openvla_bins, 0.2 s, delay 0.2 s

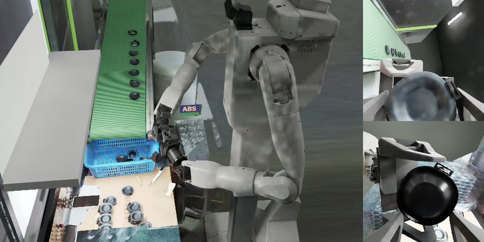R -90 94 1804, 4 59 -80, -97 -15 -16, 53. L -85 76 1786, -50 -69 52, 19 -67 -71, 74. Base. Head -6 61. Camera 1418, 0 -83 -56

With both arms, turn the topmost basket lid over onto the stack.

128 128 128 128 128 128 137 129 129 126 129 128 129 209 128 128 128 128 128
